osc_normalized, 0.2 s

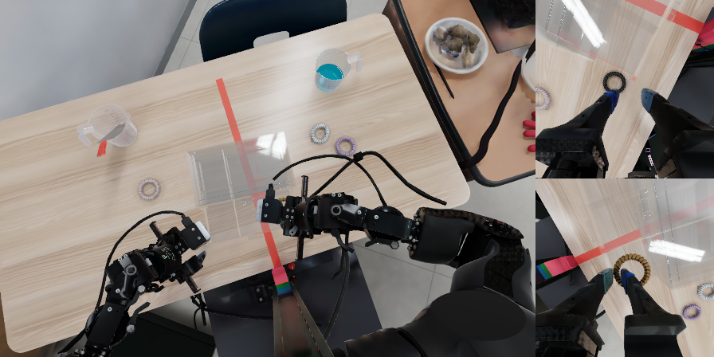R 192 -51 99, 14 35 -93, 93 -38 -1, 10. L 189 153 77, 11 -38 -92, -94 -34 3, 32. Camera 152 -1 768, 20 -6 -98, -29 -96 0

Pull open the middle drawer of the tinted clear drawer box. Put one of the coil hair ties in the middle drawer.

[0.003, 0.016, 0.000, 0.000, 0.000, 0.000, 1.00, 0.003, 0.029, -0.028, 0.011, -0.011, -0.070, 0.32]
